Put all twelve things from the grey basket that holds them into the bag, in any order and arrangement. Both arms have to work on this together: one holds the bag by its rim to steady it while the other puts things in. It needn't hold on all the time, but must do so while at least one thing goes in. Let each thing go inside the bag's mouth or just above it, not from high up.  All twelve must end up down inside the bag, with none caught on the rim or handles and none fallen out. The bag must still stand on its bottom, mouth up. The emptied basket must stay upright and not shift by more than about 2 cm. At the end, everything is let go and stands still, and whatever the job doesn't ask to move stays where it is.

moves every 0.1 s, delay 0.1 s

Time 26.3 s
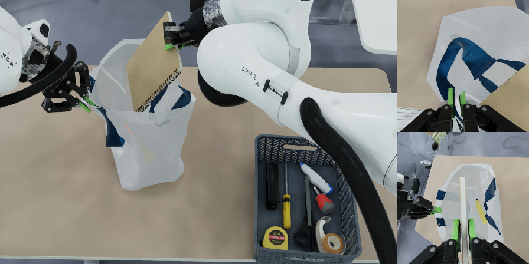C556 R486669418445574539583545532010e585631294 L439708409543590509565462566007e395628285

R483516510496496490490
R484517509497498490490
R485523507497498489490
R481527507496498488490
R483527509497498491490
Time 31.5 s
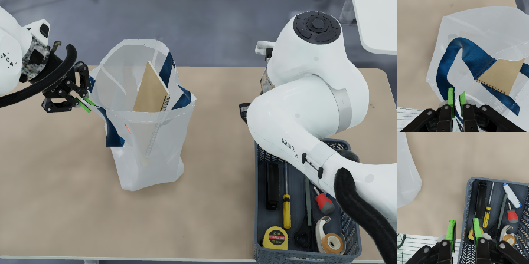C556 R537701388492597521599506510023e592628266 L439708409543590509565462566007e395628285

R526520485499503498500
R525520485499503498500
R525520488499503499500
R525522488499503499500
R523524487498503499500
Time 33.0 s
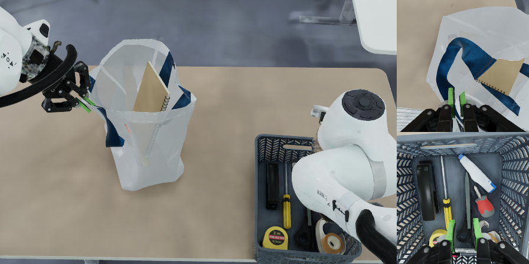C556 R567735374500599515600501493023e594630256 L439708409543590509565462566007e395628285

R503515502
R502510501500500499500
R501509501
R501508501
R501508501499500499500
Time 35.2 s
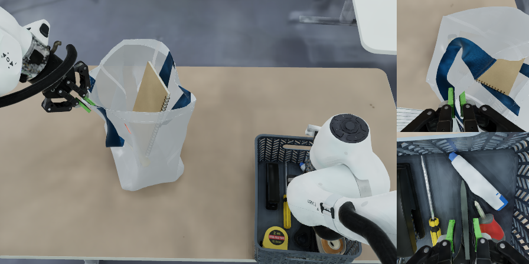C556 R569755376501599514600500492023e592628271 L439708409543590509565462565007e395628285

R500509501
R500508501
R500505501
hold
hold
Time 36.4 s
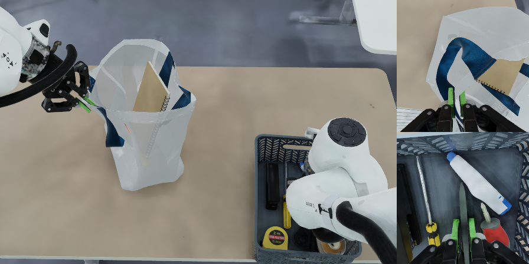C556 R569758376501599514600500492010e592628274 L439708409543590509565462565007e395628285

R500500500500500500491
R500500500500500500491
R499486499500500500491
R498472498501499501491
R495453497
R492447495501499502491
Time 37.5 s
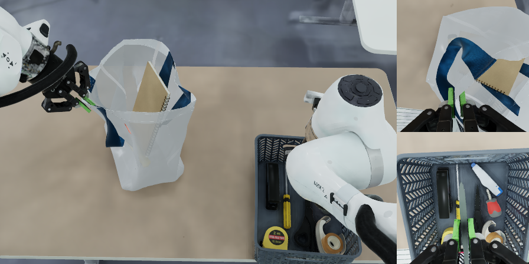C556 R560723378496598519600505496009e594630256 L439708409543590509565462566007e395628285

R466458512502497504491
R462463515502497504491
R460465517501498505491
R458468520502498505491
R457469520502497505491
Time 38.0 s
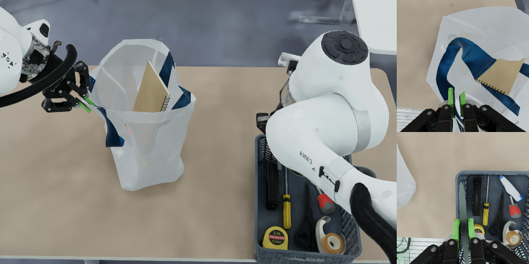C556 R541703386487596523599513501009e593629261 L439708409543590509565462566007e395628285

R462476516502498504491
R469481513501498503491
R472484512501498503491
R481489508
R480491509500499502491
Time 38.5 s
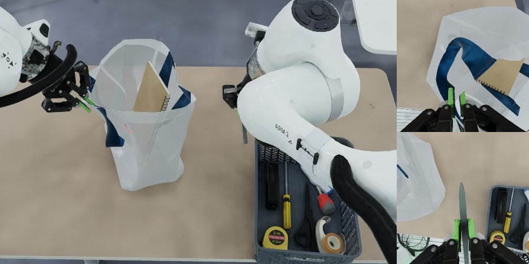C556 R523692394480595526598519506009e591628272 L439708409543590509565462566007e395628285

R476489511501499502491
R467486515502499503491
R480492510
R480493510501499502491
R474491511501499503491
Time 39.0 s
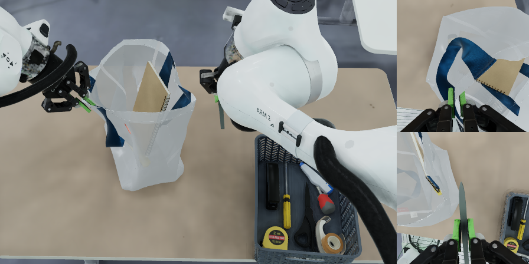C556 R512687399476593527597523508009e588628280 L439708409543590509565462566007e395628285

R465490515501499503491
R479496511
R480496510501499502491
R474495511501499503491
R464495515502498503491
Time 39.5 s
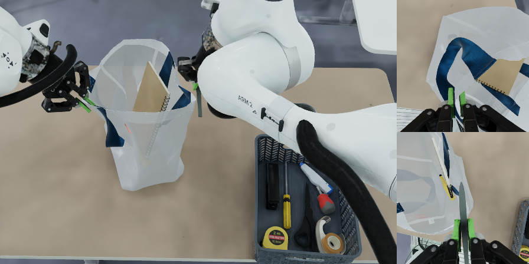C556 R499684405471592528596527510009e585630289 L439708409543590509565462566007e395628285

R478498512
R480499511501500502491
R475499511501500502491
R464502515501499503491
R477502512
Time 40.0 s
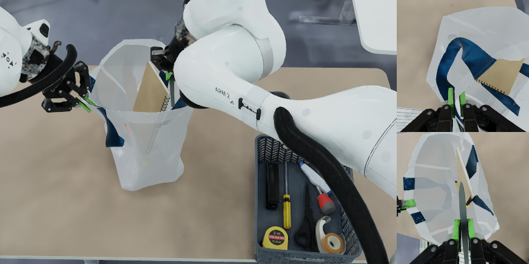C556 R484684411467590529594531512009e581634300 L439708409543590509565462566007e395628285

R481503510501499502491
R477507509
R466514514501499502491
R478509512
R486512508501499502491
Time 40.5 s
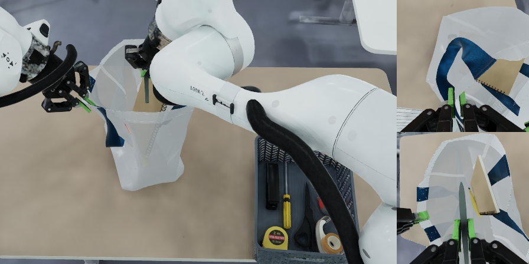C556 R471689418463588530593534514009e575639311 L439708409543590509565462566007e395628285

R487519504501499502491
R481529506501499503491
R486521507
R496513503
R499511498
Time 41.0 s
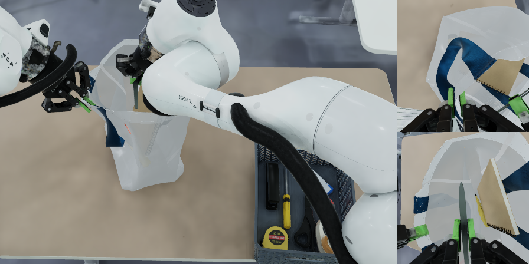C556 R464699421460587530592537516009e572644316 L439708409543590509565462566007e395628285

R499517498
R498514500501500501491
R499509500
R499507500
R499507499
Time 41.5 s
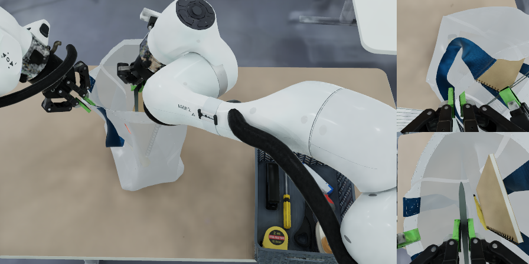C556 R464706421460586530591537516009e572644317 L439708409543590509565462566007e395628285

R499507500
R499507499
R499506500
R499503499
hold
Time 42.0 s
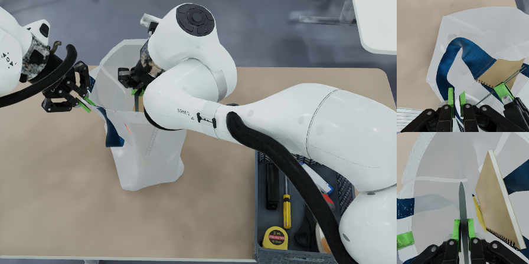C556 R464709421460586530591537516009e572644317 L439708409543590509565462566007e395628285

hold
hold
hold
R500499500501499500527
R500498500501499500527
R510483494500500500526
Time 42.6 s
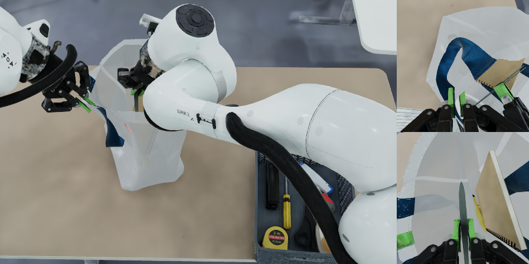C556 R464709421459586531591537517014e573643316 L439708409543590509565462566007e395628285

R519468487499501499517
R531460478498501498509
R533466474498500497500
R532481477498500497500
R530488480
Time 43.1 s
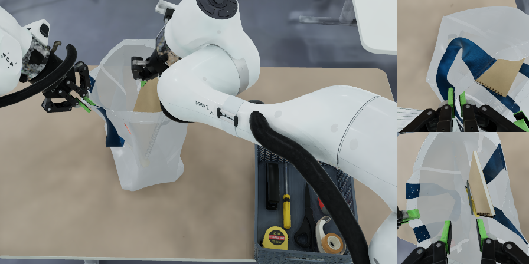C556 R476694414463588531593534515035e579636305 L439708409543590509565462566007e395628285

R527491481499501498500
R529493480499501497500
R529495478498501497500
R530497479498501498500
R531501480498501497500
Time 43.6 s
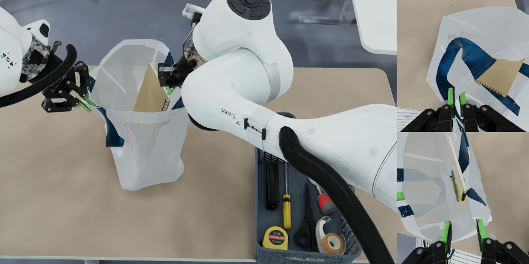C556 R492690404468590530595530512035e584630290 L439708409543590509565462566007e395628285

R530503479498501497500
R529504479498501497500
R530505480498501497500
R529507480498501497500
R529509481498501497500
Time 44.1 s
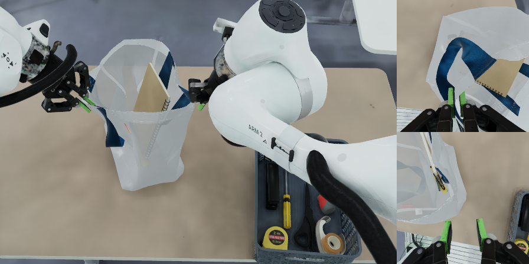C556 R508691394474593528597525508035e589628276 L439708409543590509565462566007e395628285

R529511481498501497500
R528513480498501496500
R527513480498501497500
R527515481498501497500
R528516483498501497500
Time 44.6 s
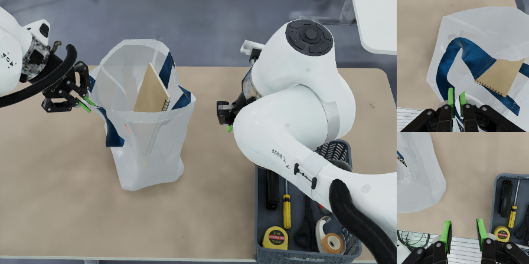C556 R523697385481595525598519505035e592629265 L439708409543590509565462566007e395628285

R526517483498502496500
R525518483498502496500
R525519482498502496500
R526520483498502496500
R525521484498501496500
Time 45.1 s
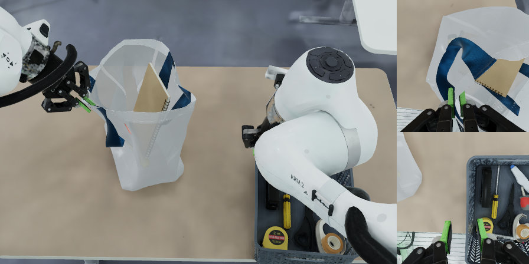C556 R537707376488597522599512500035e595630255 L439708409543590509565462566007e395628285

R523522485498501497500
R522524485498502497500
R521526487498502497500
R518527488498501497500
R517528489498501497500
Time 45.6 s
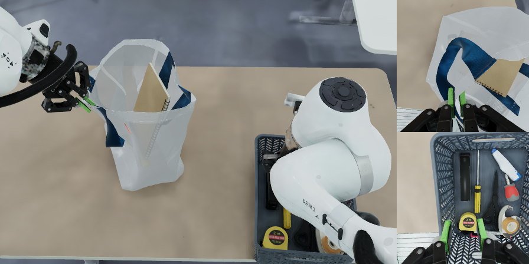C556 R549720369494598518600507496035e596632249 L439708409543590509565462566007e395628285

R514530490499501497500
R511532491499502497500
R508530493499502497500
R505519496
R501515499
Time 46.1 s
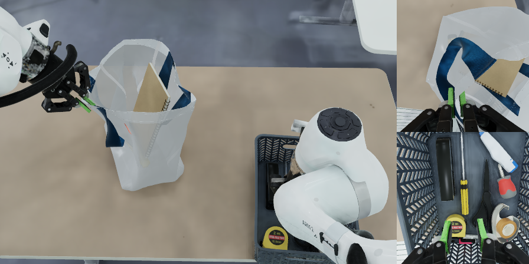C556 R555735364499599515600502493035e595632249 L439708409543590509565462566007e395628285

R499515499
R499518499
R499515500499501499500
R498510500
R498508501
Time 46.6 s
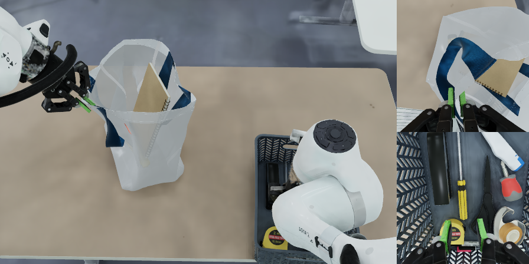C556 R556742363500599514600501493035e594631252 L439708409543590509565462566007e395628285

R499507501
R500508500
R500508500
R500507501
R500504501
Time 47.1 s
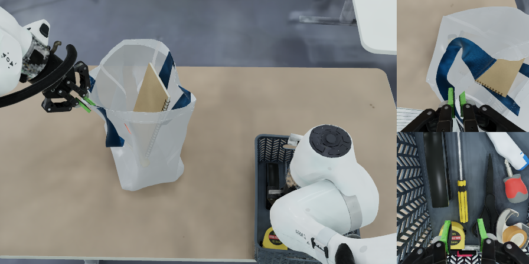C556 R555746363500599514600501492035e594630254 L439708409543590509565462566007e395628285

R499502501
hold
hold
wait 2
R500511501
R499520500
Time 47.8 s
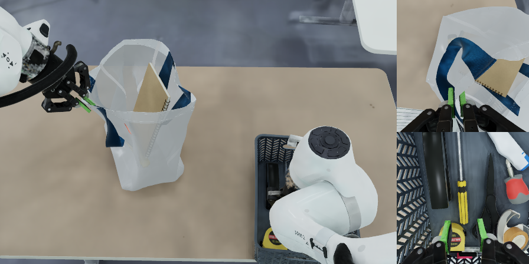C556 R555747363501599514600500492035e593630256 L439708409543590509565462566007e395628285

R500523500
R500511501
R500506501
R499508500
R500512500
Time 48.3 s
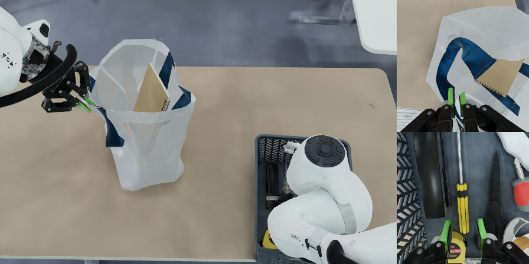C556 R555754363501599514600500493035e592629261 L439708409543590509565462566007e395628285

R501510500
R500507500
R499507500
R500508500
R501507500
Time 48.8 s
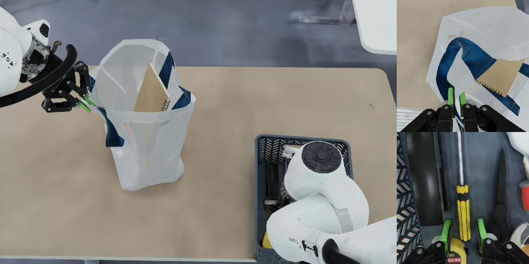C556 R555759363501599514600500493035e591629265 L439708409543590509565462566007e395628285

R501503500
hold
hold
hold
R500500500500501499464
R500500500500501499464
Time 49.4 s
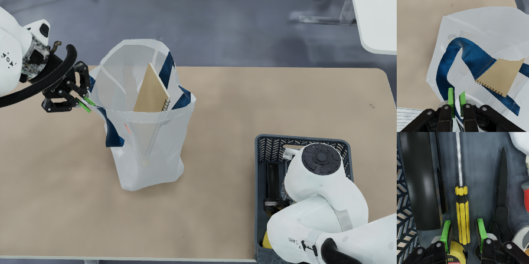C556 R555760363501599514600500492034e591628266 L439708409543590509565462566007e395628285

R499500500500500500468
R500500500500500500477
R500500500500500500483
R500501500500500500483
R500501500500500500483
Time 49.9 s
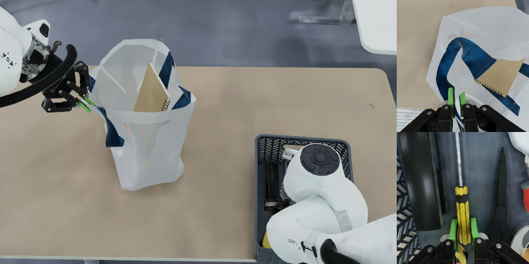C556 R555760363501599514600500492016e591629265 L439708409543590509565462566007e395628285

R500486499
R500472498
R500452496500499501490
R500445494
R499443496499499501490
R497444497499498501490
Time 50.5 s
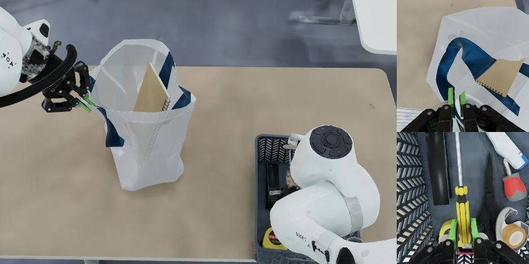C556 R555741362500599515600501493016e594631252 L439708409543590509565462566007e395628285

R494444499
R493444500500498502490
R490444502
R488445503499498502490
R485446505499498502490
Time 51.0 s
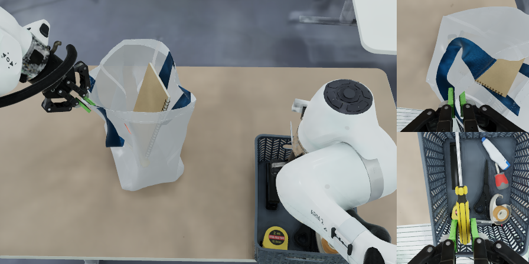C556 R551712363498599515600503496016e597634244 L439708409543590509565462566007e395628285

R483447507499497503490
R480449510499497502490
R478449511499497502490
R475450512500497502490
R475451513500497503490
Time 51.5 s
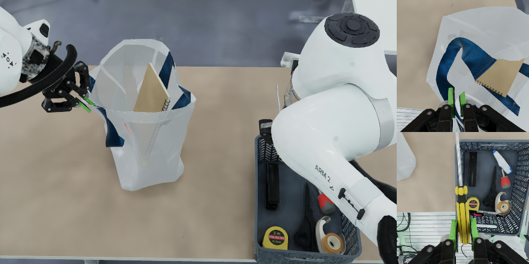C556 R541685368492599514600507501016e596631252 L439708409543590509565462566007e395628285

R472453514499497503490
R471454516499497503490
R467456517499496503490
R466457517499496503490
R463460519499496503490
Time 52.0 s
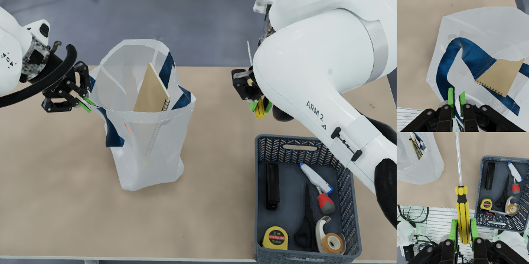C556 R526662376486598514599513508016e592628269 L439708409543590509565462566007e395628285

R461463521499496503490
R465474519499497502490
R469482516499498501490
R472486515500498501490
R481490509
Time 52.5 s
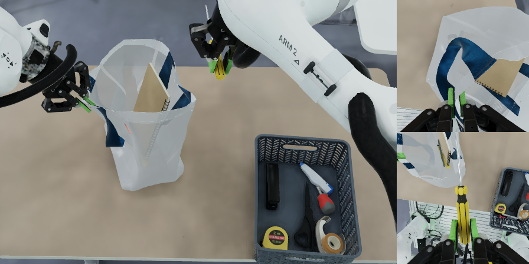C556 R508648385480597511597518514016e585631292 L439708409543590509565462566007e395628285

R481495510500498501490
R476500513500498502490
R466502518500497502490
R480501512
R485506508500499501490
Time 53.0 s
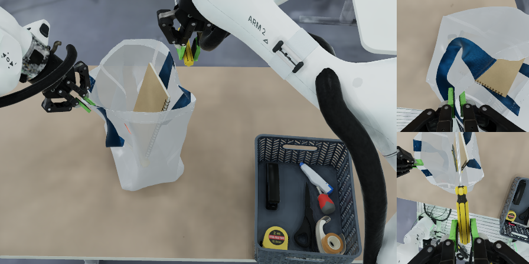C556 R494649393477597510596521518016e577637306 L439708409543590509565462566007e395628285

R483513507
R474523512500498502490
R482516510
R489515507
R490519504501499501490
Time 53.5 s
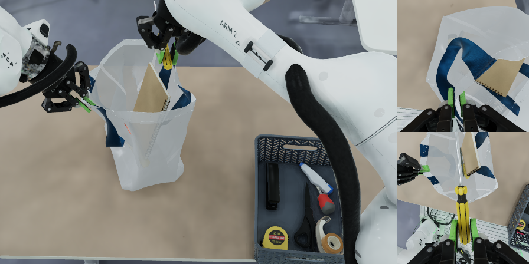C556 R486657398475596508595523519016e573641312 L439708409543590509565462566007e395628285

R483531507
R489521505
R492517503500499501490
R491523503
R488535506
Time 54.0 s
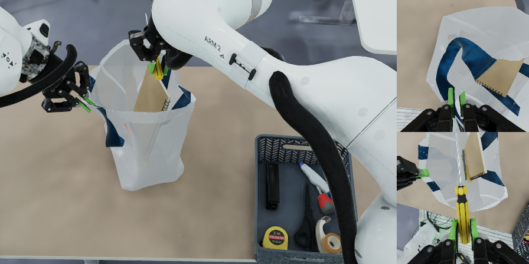C556 R480669400474596508595524521016e573640311 L439708409543590509565462566007e395628285

R492522504
R494518502501499501490
R494523502
R492536504
R494523503
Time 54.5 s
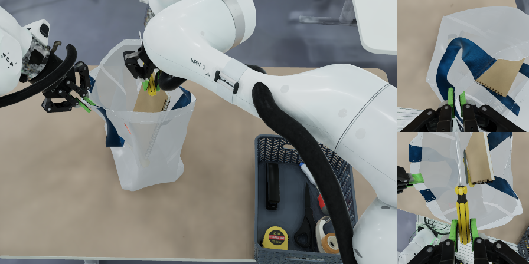C556 R475684402473596508594525522016e573641312 L439708409543590509565462566007e395628285

R495518502
R495523501
R493534503500499501490
R494524503
R496515502
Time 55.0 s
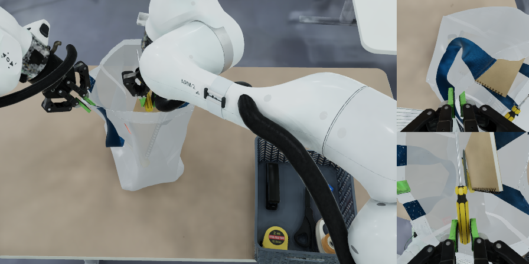C556 R473699404472596508594525522016e573641313 L439708409543590509565462566007e395628285

R498512500
R497516500
R497513501
R497508501
R498506501
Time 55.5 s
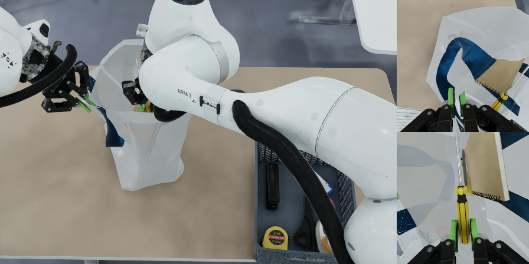C556 R471706404472596507594526522016e572642314 L439708409543590509565462566007e395628285

R498507501
R498506501
R498506500
R499505501
R499503501
